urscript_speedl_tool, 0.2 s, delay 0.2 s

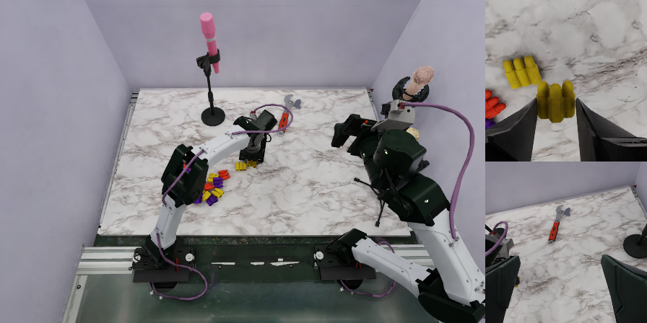R 291 544 420, 3 15 99, 98 18 -6, 87. L 39 875 519, 8 94 34, 98 -2 -18, 38. Camera 947, 0 86 51, 100 0 0

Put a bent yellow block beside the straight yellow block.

speedl(in_tool([0.000, 0.000, 0.000, 0.00, 0.00, 0.00]), a=5) # right
rq_move(0) # right
speedl(in_tool([-0.017, 0.005, 0.042, 0.01, 0.03, -0.02]), a=5) # left
rq_move(193) # left
